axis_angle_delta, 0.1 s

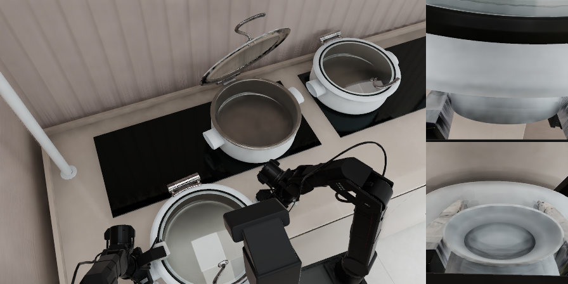R 211 -112 52, -6 49 -87, -99 -13 0, 78. L 168 247 49, 5 -34 -94, -99 -13 0, 79. Camera -111 148 1120, 51 -17 -84, -32 -95 0

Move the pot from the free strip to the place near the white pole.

right position: 0.8 1.0 2.2; rotation: 0.70 -0.71 0.01 4.2; gripper: 3.7
left position: 0.9 -0.7 1.4; rotation: -0.46 -0.87 -0.17 3.2; gripper: 3.8
